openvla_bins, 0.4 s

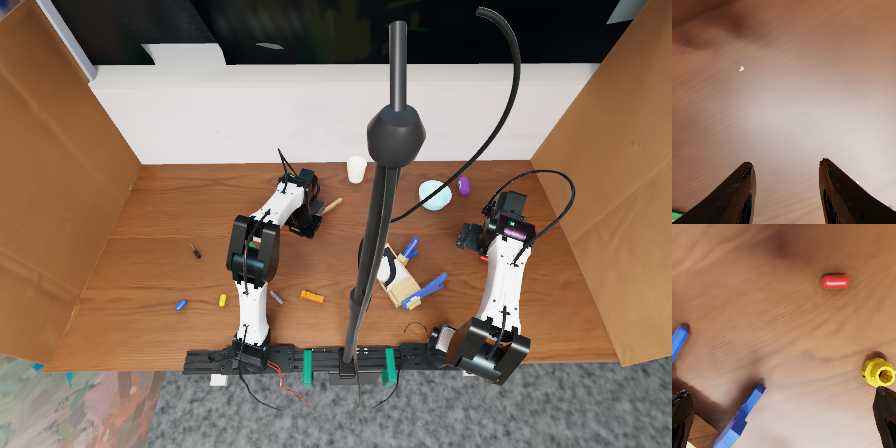R 390 60 890, 16 17 97, 92 34 -21, 84. L -92 38 1057, 8 56 82, 90 31 -30, 29. Camera 995, 1 -55 -84

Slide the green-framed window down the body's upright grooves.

128 128 128 128 128 128 237 74 131 130 120 77 60 79
